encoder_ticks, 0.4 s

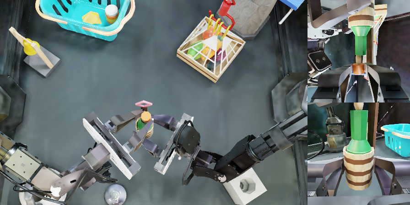R joints 34 22 30 -110 71 149, -90 6 143, 50 86 -6, 86 -50 -6, 40. L joints -36 12 14 81 73 66, -92 2 242, 65 -72 -24, 74 67 0, 18. Camera -242 -14 848, 29 0 -96, 0 -100 0
2434,2301,2388,800,2855,3740,40,1638,2187,2213,2967,2884,2804,18

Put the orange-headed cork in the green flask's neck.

2434,2301,2386,798,2857,3737,0,1637,2200,2238,2965,2876,2776,0
